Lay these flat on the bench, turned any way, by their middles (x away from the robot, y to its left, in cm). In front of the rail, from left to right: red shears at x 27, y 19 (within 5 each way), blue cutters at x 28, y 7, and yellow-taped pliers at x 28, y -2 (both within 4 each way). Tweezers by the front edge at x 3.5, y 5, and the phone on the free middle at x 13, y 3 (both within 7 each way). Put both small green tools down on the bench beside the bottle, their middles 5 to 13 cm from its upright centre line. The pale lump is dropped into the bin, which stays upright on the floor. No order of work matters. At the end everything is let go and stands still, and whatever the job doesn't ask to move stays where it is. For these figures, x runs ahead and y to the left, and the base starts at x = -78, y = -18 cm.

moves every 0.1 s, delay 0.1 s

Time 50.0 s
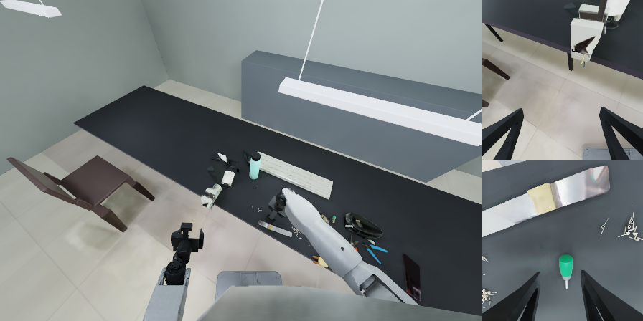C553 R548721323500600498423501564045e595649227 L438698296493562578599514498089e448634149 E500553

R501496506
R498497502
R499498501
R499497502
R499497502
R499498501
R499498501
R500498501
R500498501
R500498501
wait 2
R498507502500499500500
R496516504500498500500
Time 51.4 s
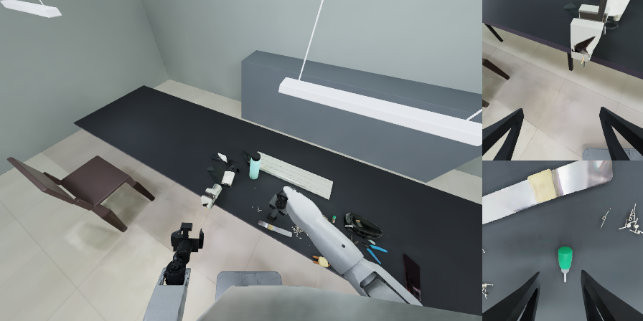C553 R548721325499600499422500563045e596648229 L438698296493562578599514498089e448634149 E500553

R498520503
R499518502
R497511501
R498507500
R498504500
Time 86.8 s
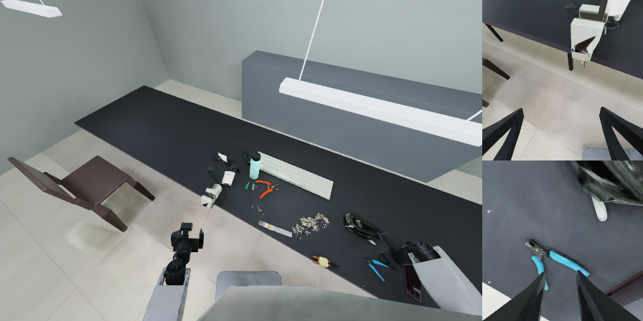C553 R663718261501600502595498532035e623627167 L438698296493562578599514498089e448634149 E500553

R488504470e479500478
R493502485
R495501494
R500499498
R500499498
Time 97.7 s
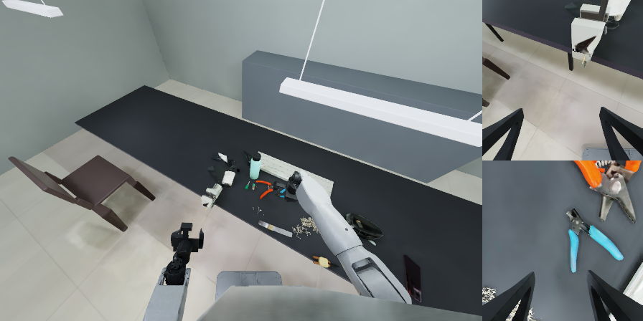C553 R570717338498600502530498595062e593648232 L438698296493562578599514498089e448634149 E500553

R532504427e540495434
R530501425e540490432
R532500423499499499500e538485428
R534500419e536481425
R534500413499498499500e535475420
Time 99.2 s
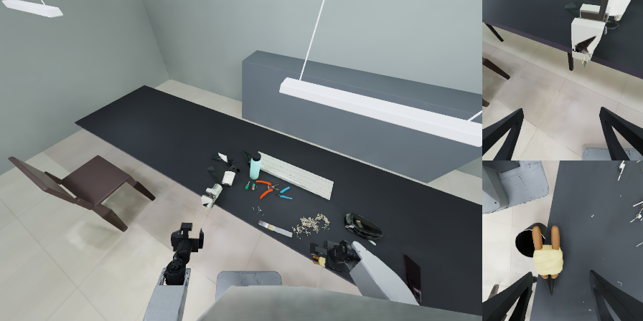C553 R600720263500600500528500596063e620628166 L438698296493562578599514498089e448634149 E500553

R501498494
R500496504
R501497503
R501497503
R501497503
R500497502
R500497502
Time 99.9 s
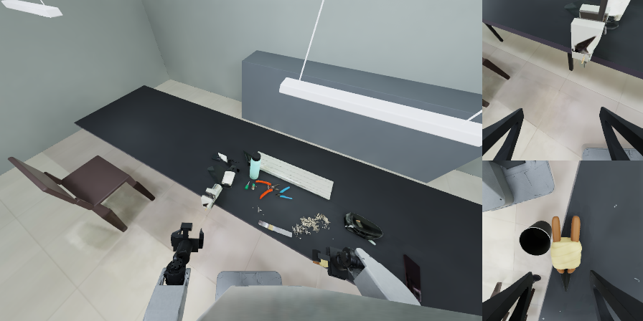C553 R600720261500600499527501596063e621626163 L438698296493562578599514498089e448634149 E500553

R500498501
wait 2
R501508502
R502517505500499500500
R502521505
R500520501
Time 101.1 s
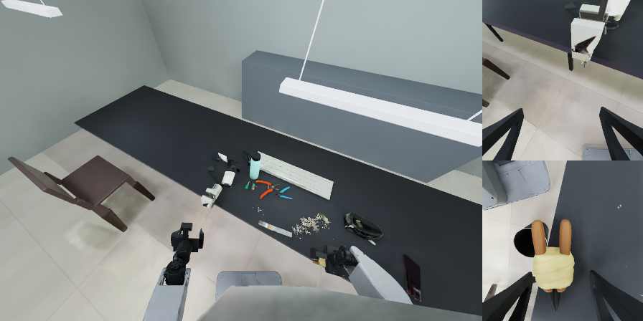C553 R602729264500600500526500597063e619629166 L438698296493562578599514498089e448634149 E500553

R498504498
R498503498
R498502498
R498501499500500500460
R498501499500500500460
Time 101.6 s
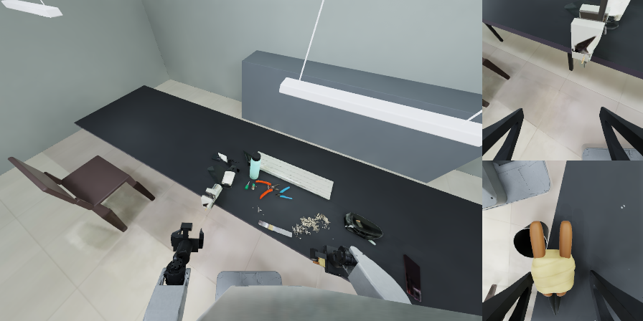C553 R601730264500600500526500597049e619629167 L438698296493562578599514498089e448634149 E500553

R498500499499500500460
R499500499499500500461
R500500499500500500461
R500500498500500500461
R500496498
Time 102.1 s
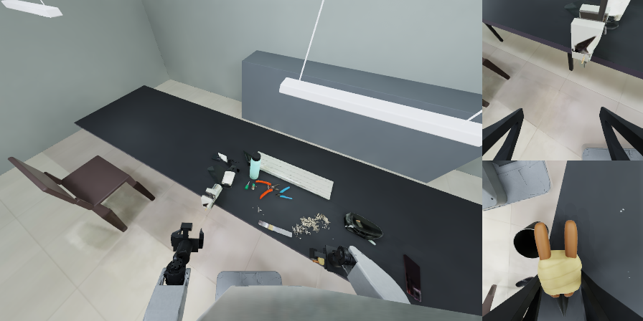C553 R601730264500600500526500597040e619629167 L438698296493562578599514498089e448634149 E500553

R500492500
R500482500
R500473499
R501471500
R504472501
R502483500
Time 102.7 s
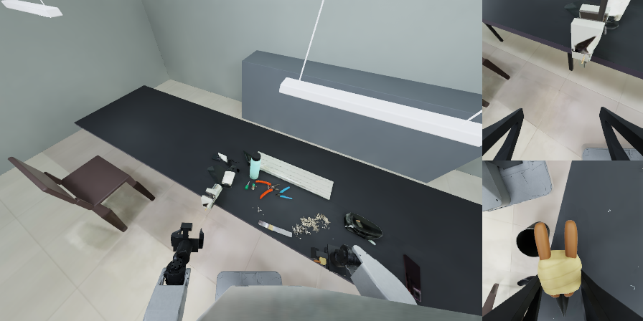C553 R600721264500600500526500597040e621627165 L438698296493562578599514498089e448634149 E500553

R501492499
R501497499
R501498498
R501498499
R501498499
R501498499
R501498499
R500498500
R500498501
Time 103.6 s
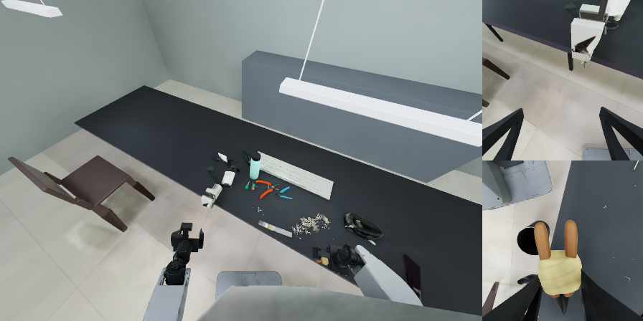C553 R600719264500600500526500597040e622626166 L438698296493562578599514498089e448634149 E500553

R500498501
R500498501
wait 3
R498499511500496500490
R496498523500492500490
R495497539501488500490
R499496536502491499490
R500496539502491499490
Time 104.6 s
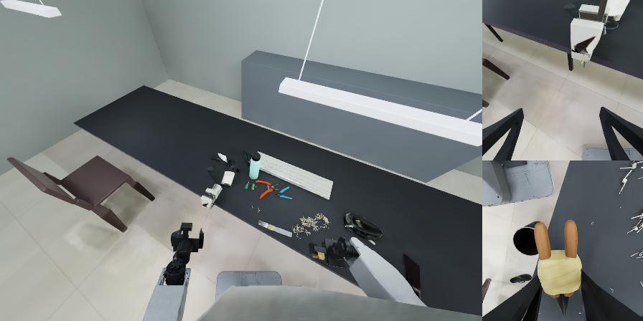C553 R597718274499600500514500599040e625629174 L438698296493562578599514498089e448634149 E500553

R498498528500492499490
R496500532500490500490
R498498533501490500490
R497496541502489499490
R498497535501490499490
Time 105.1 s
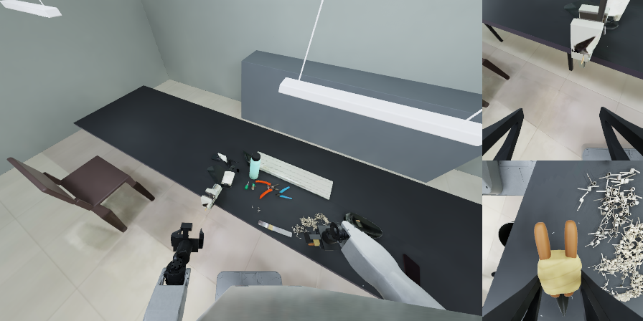C553 R595719288499600499497501600040e626633188 L438698296493562578599514498089e448634149 E500553

R496497540501489499490
R496497534501490499490
R495497540501489500490e500503538
R497497534501490500490e500502533
R497496542501489499490
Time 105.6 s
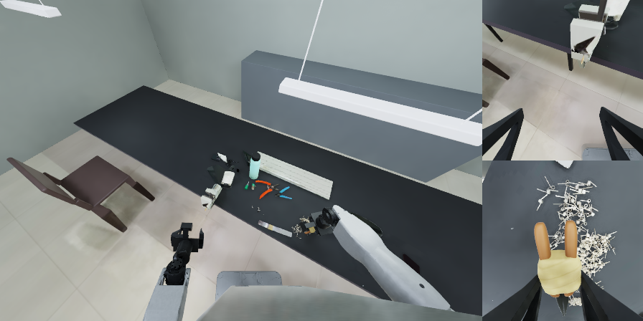C553 R592719303499600499478501597040e626635204 L438698296493562578599514498089e448634149 E500553

R497496536501490499490
R495496543501489500490
R495497535501490500490
R491497540501489500490
R493497533501491500490
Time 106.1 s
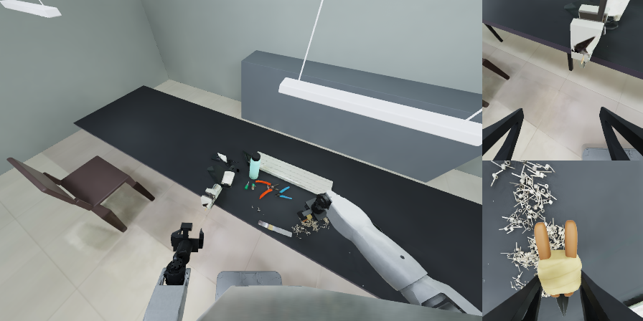C553 R592718320500600499459501591040e624637220 L438698296493562578599514498089e448634149 E500553

R493497540501490500490
R494496534501490500490
R493500540501489500490
R491505545501486500490
R493514537501491500490
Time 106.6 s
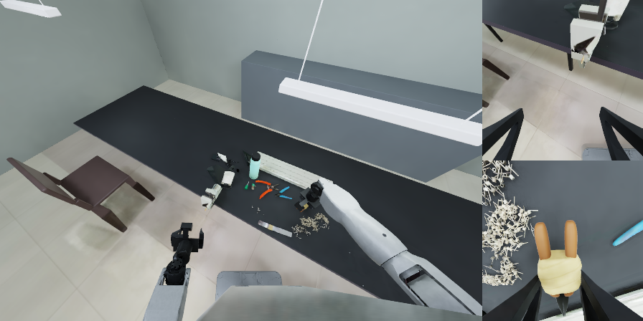C553 R590720337500600498442502581040e618637234 L438698296493562578599514498089e448634149 E500553

R493518523501496501490
R496520508
R498520499
R498513499
R497509500
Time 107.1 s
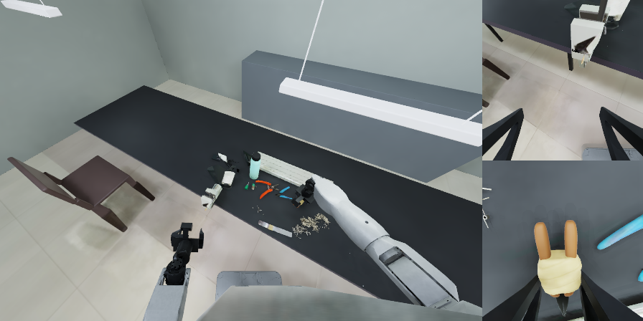C553 R589729342499600499440501580040e613638242 L438698296493562578599514498089e448634149 E500553

R498506501
R498504501
R497501501
R497500502
R497500502501500500515
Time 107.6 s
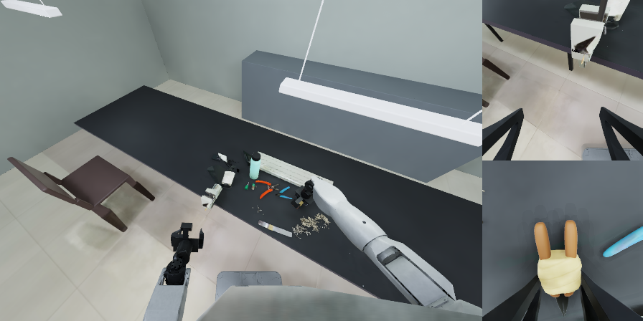C553 R589730342499600499440501580040e612638242 L438698296493562578599514498089e448634149 E500553

R497500501501500500515
R498500500500499500513
hold
hold
hold
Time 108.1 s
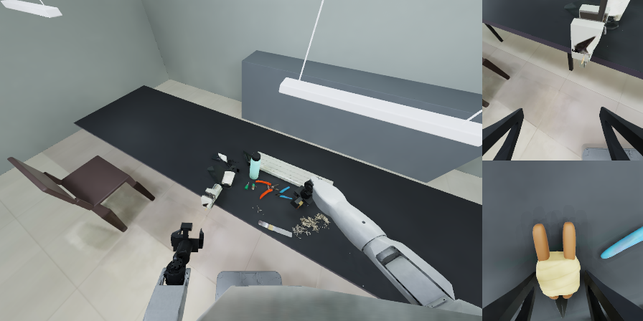C553 R588730342499600499439500579052e612638242 L438698296493562578599514498089e448634149 E500553

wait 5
R500493500
R500487500
R501478500
R500472500
R512461494
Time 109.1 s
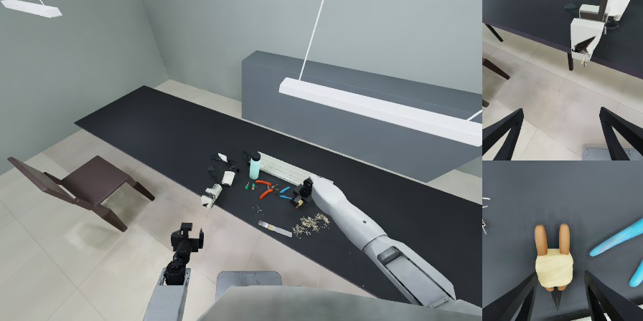C553 R586723343499600499438500578052e615637240 L438698296493562578599514498089e448634149 E500553

R519455485500499500500
R537470470500497499529
R552488459500496499529
R560501448498496499517
R560505445498496498500
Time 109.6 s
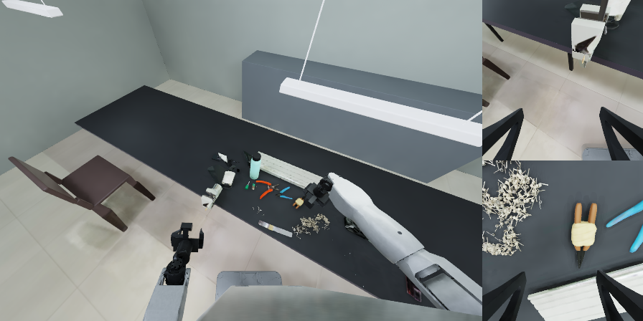C553 R603710330499600500434499575080e631629228 L438698296493562578599514498089e448634149 E500553

R558502449499496498500
R555500451499495499500
R556500450498495499500
R557500449498496499500e540451471
R554500452498496499500e536449475
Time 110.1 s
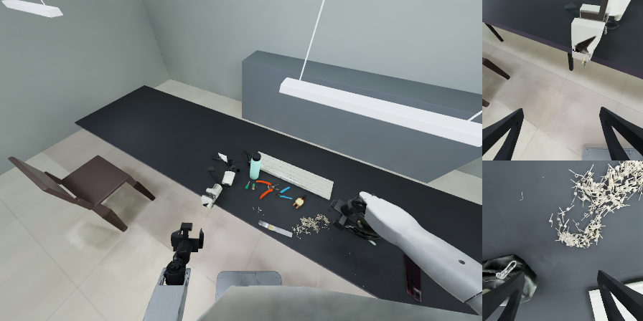C553 R629711308499600500429499570081e649613211 L438698296493562578599514498089e448634149 E500553

R537498467499497499500e524463484
R538497467499497498500
R524497478
R530499469498497499500
R525499476
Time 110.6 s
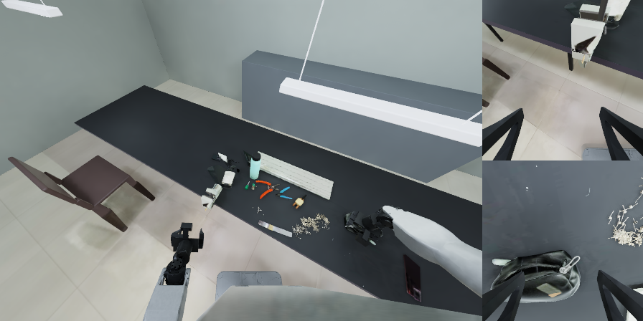C553 R643711295498600501425498567081e660597204 L438698296493562578599514498089e448634149 E500553

R534500468498497499500
R526498478
R534498471498497498500
R529499477499497498500
R535499471499497498500
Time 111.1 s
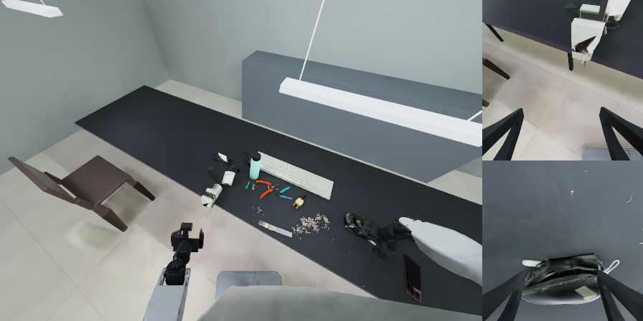C553 R657711282499600500422500563081e666583202 L438698296493562578599514498089e448634149 E500553

R527498478
R535498469498497498500
R528498477499497499500
R539498468498497498500
R547498462499496499500
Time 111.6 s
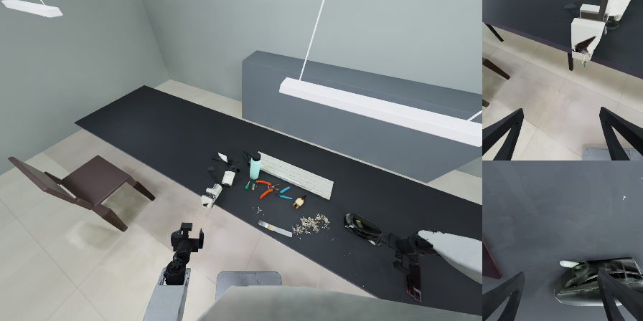C553 R669711273497600502420496560081e670569205 L438698296493562578599514498089e448634149 E500553

R558498450498495497500
R561498450498495496500
R555497456498495498500
R544506467499496498500
R534516474500497498500
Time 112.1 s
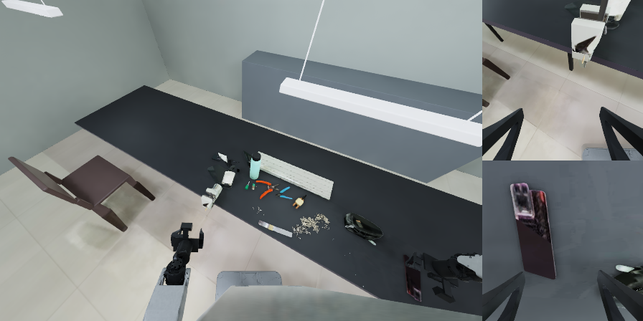C553 R697711251501600500414501552081e671561208 L438698296493562578599514498089e448634149 E500553

R513524482
R500525488
R496514499e496518492
R498503506e499503502
R504494511
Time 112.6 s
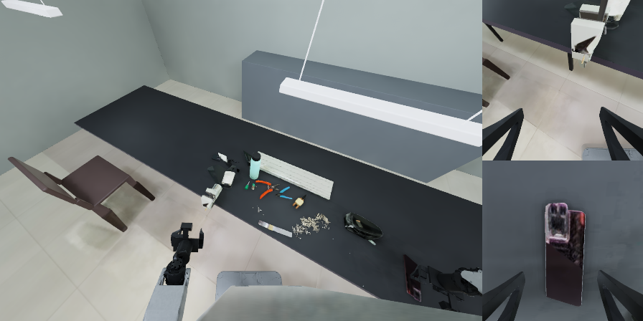C553 R698722241499600497414501552081e669571200 L438698296493562578599514498089e448634149 E500553

R505492516
R503495509
R501498503
hold
hold
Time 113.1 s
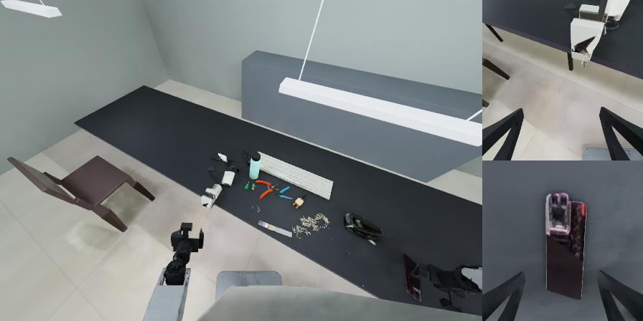C553 R699720245500600499414501551081e669572201 L438698296493562578599514498089e448634149 E500553

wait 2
R500505508
R501512515
R499519514
R495524506
R496519500
R496513500
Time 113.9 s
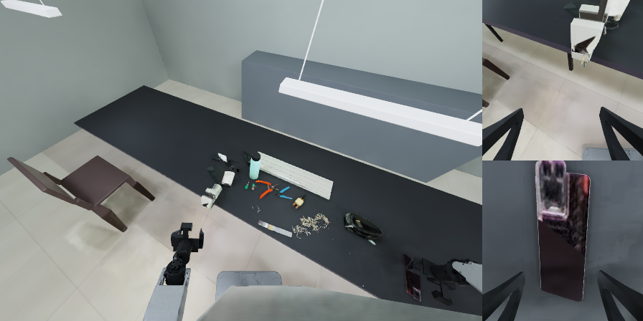C553 R701727250501600500415501552081e666582199 L438698296493562578599514498089e448634149 E500553

R497508499
R500505500
R500503500
R500503500
R498502498
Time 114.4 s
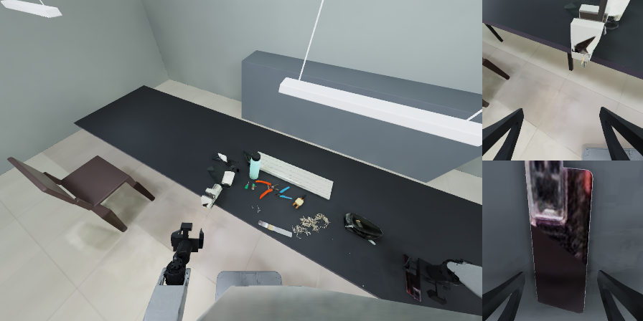C553 R702729251501600501415501552081e664587198 L438698296493562578599514498089e448634149 E500553

R497502497
R498501497499500501460
R498500497499500501460
R499500497499499500460
R499500497499499500460
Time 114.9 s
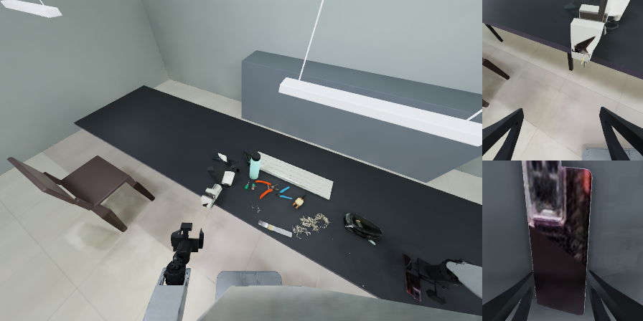C553 R701730251500600500415500552058e664587198 L438698296493562578599514498089e448634149 E500553

R499500498499500500460
R500500498499500500460
R499494498
R499488498
R500474499
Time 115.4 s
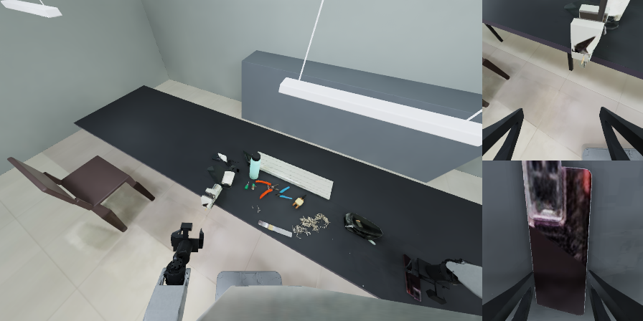C553 R699730250499600499415500552058e665585199 L438698296493562578599514498089e448634149 E500553

R505474500
R510468503
R507474505
R503467502
R503461502
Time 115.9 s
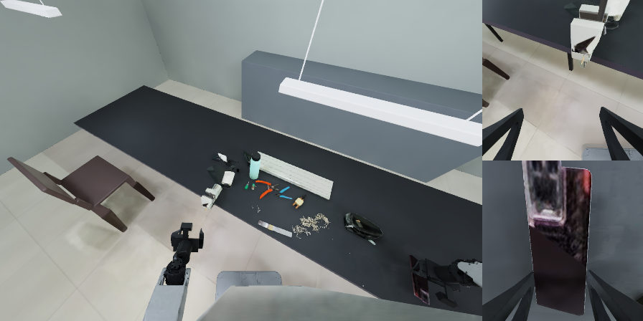C553 R700718250500600500415500553058e669571203 L438698296493562578599514498089e448634149 E500553

R503470501e508457525
R507480504e504474517
R504488512e501488508
R501494511
R499498500
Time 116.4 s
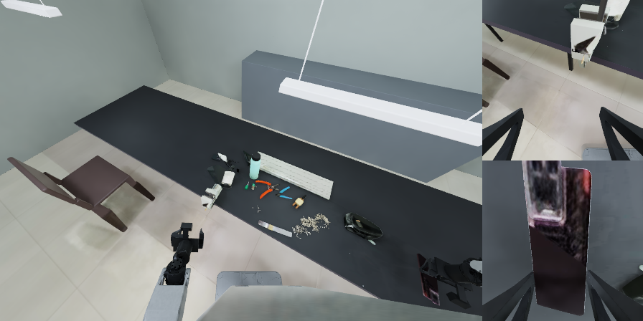C553 R700711251500600499414500552058e671560208 L438698296493562578599514498089e448634149 E500553

R501498500
R501497502
R501497503
R501497503
R501498501
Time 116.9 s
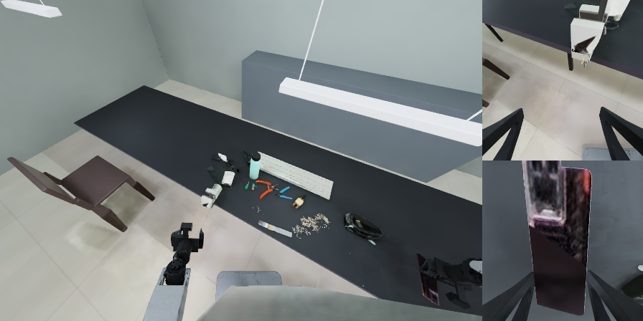C553 R700711250500600499414501552058e671560209 L438698296493562578599514498089e448634149 E500553

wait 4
R489499506500502500490
R477499511500505500490
R458499520500508501490
R447498526501511501490
R438497534502512501490
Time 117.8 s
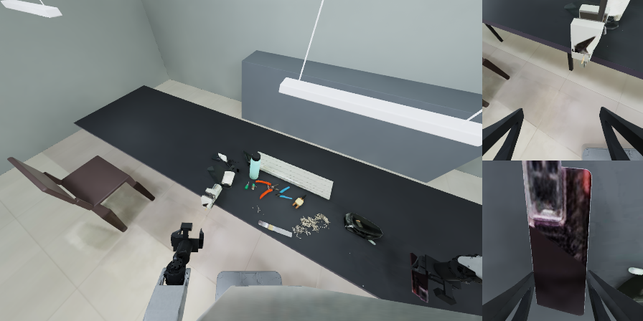C553 R687712254501600498422502562058e671561209 L438698296493562578599514498089e448634149 E500553

R435497534501512501490
R433499535502513501490
R430501532502514502490
R429502529501514503490
R430500532502513503490
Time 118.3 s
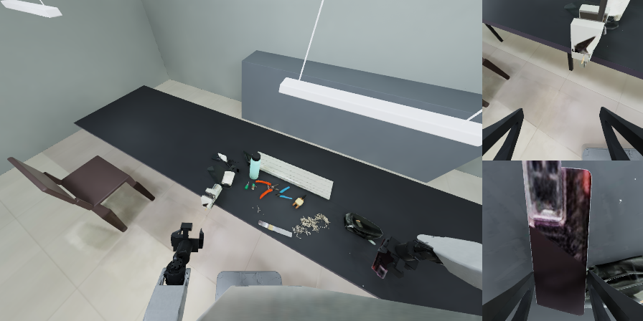C553 R658711269502600497438504579058e669570206 L438698296493562578599514498089e448634149 E500553

R433499535503513502490
R454499525502508502490
R456499524502508502490
R470498517501506501490
R462498524502508501490
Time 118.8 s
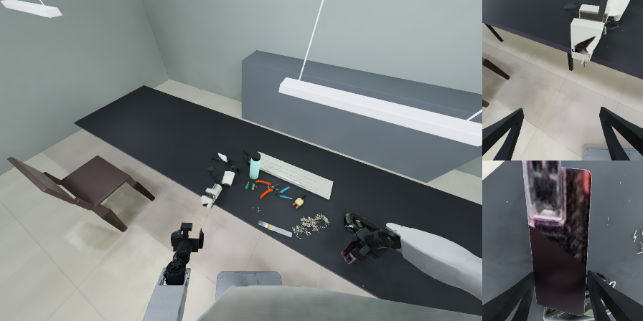C553 R636712280502600498453502588058e663589201 L438698296493562578599514498089e448634149 E500553

R467499517501506501490
R456500524502507502490
R466500517501505502490
R460499524502507501490
R467499518502506501490
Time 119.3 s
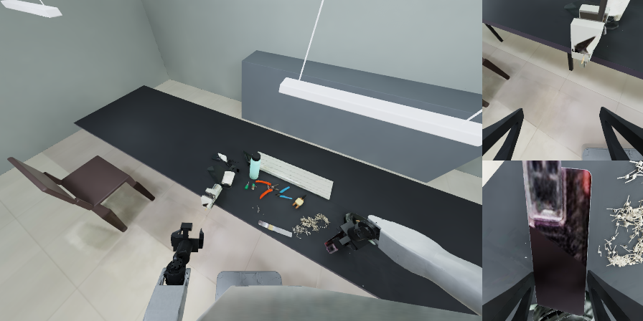C553 R620713287501600497464503593058e656603202 L438698296493562578599514498089e448634149 E500553

R459499525502508501490
R467500518501506501490
R458499526502508501490
R467500518501506501490
R458500523502507502490
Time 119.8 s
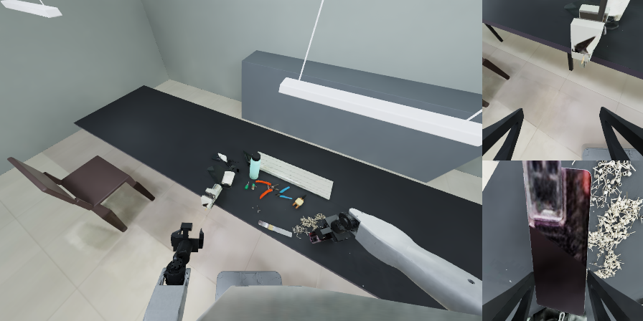C553 R604714296501600498476502597058e647617206 L438698296493562578599514498089e448634149 E500553

R469500517501506501490
R461499523501507501490
R470499517501506500490
R460499525502508501490
R468499517501505501490
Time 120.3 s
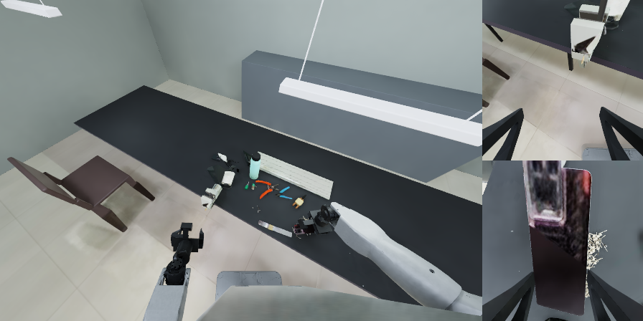C553 R589715303501600499489501599058e636628211 L438698296493562578599514498089e448634149 E500553

R458499524501507501490
R469499517501506500490
R459499524501508501490
R468499517501506501490
R461500523501507501490
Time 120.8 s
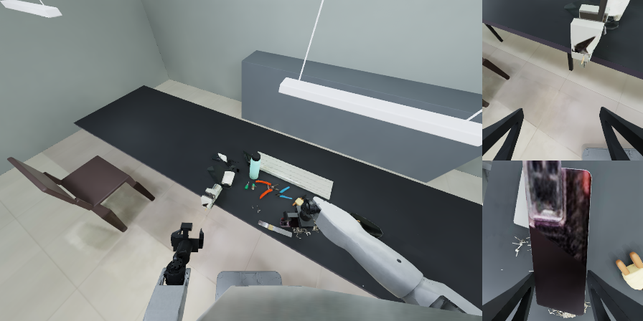C553 R573717311500600498501502600058e623637218 L438698296493562578599514498089e448634149 E500553

R450504525501509501490
R460515523501507501490
R468522516501504502490
R485522506
R497520502
